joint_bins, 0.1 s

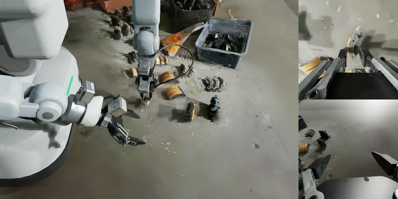R joints -114 71 28 123 12 -14 3, 307 -211 237, 81 12 -57, 14 -99 -1, 101. L joints -14 -74 122 -85 -61 26 4, 323 140 33, 0 0 -100, -99 14 0, 27. Camera 314 -770 906, 2 72 -69, 100 -2 0

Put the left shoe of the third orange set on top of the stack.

128 128 128 128 128 128 128 255 118 130 133 118 136 126 131 10
